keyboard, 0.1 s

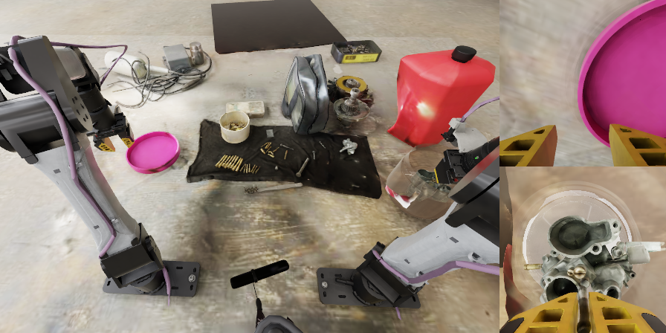R 451 445 306, 6 96 29, 100 -3 -8, 7. L -382 484 456, 0 100 -1, 93 0 37, 36. Camera 553, -1 79 61, 100 1 0

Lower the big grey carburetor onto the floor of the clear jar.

R> f1 x7 L> x1
